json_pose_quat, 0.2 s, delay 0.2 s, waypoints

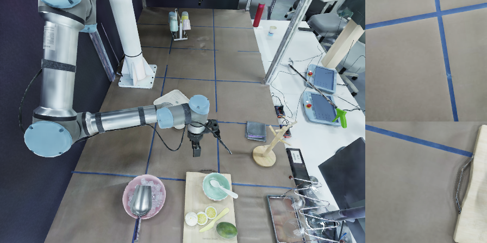R 443 -701 179, -3 -8 -100, 22 -97 7, 87. L 457 833 201, -12 5 -99, -18 -98 -3, 87. Camera 419 -1130 1006, -4 58 -82, 100 7 0
{"right": {"position": [0.443, -0.701, 0.179], "rotation": [0.037, 0.993, 0.110, -0.017], "gripper": 0.087}, "left": {"position": [0.457, 0.833, 0.201], "rotation": [0.020, -0.994, 0.088, 0.060], "gripper": 0.087}}

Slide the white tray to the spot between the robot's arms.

{"right": {"position": [0.370, -0.532, 0.163], "rotation": [0.046, 0.966, 0.255, -0.013]}}
